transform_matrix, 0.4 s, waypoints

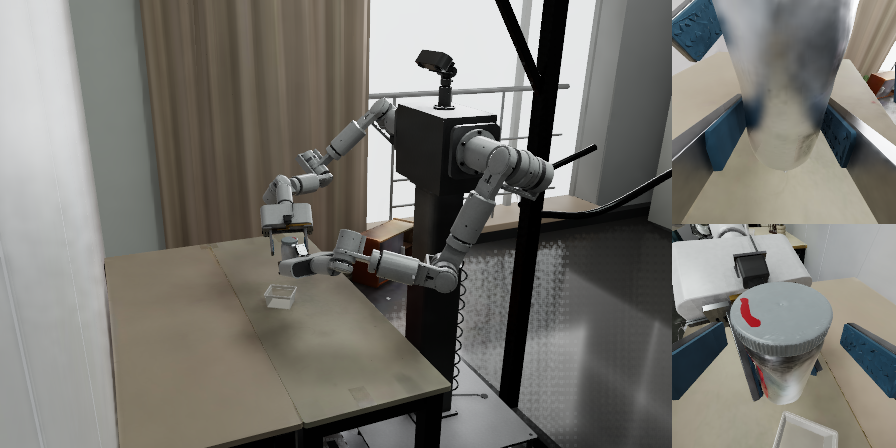R 507 6 218, 19 89 -41, 98 -21 -1, 94. L 506 1 173, 19 -93 -32, -98 -20 0, 50. Camera 946 1615 908, -32 -88 -34, -94 34 0
right matrix: 0.095 0.977 0.189 0.507 0.404 -0.211 0.890 0.006 0.910 -0.008 -0.415 0.218; gripper: 0.094
left matrix: 0.066 -0.979 0.191 0.506 -0.308 -0.202 -0.930 0.001 0.949 0.002 -0.315 0.173; gripper: 0.050

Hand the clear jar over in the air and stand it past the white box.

right gripper: 0.088
left matrix: 0.070 -0.979 0.192 0.507 -0.310 -0.205 -0.928 0.002 0.948 0.006 -0.318 0.175; gripper: 0.008
